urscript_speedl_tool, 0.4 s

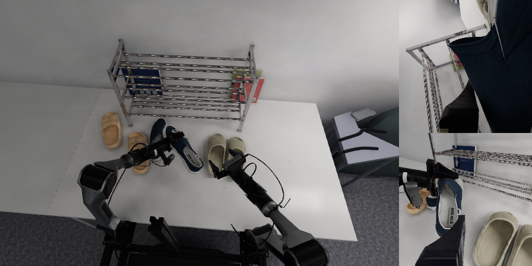R 106 830 414, -52 28 80, 84 -1 55, 99. L -81 878 536, 78 23 59, -33 94 7, 67. Camera 1042, 1 84 54, 100 -2 0

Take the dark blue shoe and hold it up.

speedl(in_tool([0.000, 0.000, 0.000, 0.00, 0.00, 0.00]), a=5) # right
rq_move(1) # right
speedl(in_tool([0.009, -0.023, -0.006, 0.01, 0.07, 0.39]), a=5) # left
rq_move(185) # left
